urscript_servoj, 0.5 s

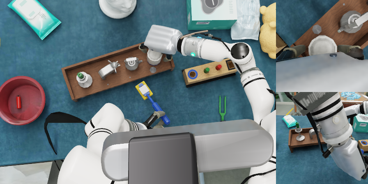R joints 51 -97 70 -37 138 51 90, 485 -107 114, -23 14 -96, 51 86 0, 62, tips -6 59 133, -6 140 139, -13 89 82, -31 89 77, -50 95 73. L joints -145 -88 41 -98 96 48 -276, 275 -106 164, 67 -68 -30, -50 -10 -86, 17, tips -6 74 127, -5 117 135, 6 83 82, 24 84 76, 43 90 74. Camera 210 -16 1111, 15 -2 -99, -12 -99 0
servoj([0.8840, -1.6980, 1.2170, -0.6438, 2.4065, 0.8821, 1.5656]) # right
rq_move(95) # right
set_thumb([-0.006, 0.059, 0.133]) # right
set_index([-0.006, 0.140, 0.139]) # right
set_middle([-0.013, 0.089, 0.082]) # right
set_ring([-0.031, 0.089, 0.077]) # right
set_little([-0.050, 0.095, 0.073]) # right
servoj([-2.5319, -1.5310, 0.7168, -1.7120, 1.6816, 0.8350, -4.8177]) # left
rq_move(210) # left
set_thumb([-0.006, 0.074, 0.127]) # left
set_index([-0.005, 0.117, 0.135]) # left
set_middle([0.006, 0.083, 0.082]) # left
set_ring([0.024, 0.084, 0.076]) # left
set_little([0.043, 0.090, 0.074]) # left

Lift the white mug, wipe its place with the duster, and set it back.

servoj([0.8786, -1.6981, 1.2134, -0.6570, 2.4038, 0.8688, 1.5774]) # right
rq_move(123) # right
set_index([-0.006, 0.139, 0.139]) # right
rq_move(255) # left
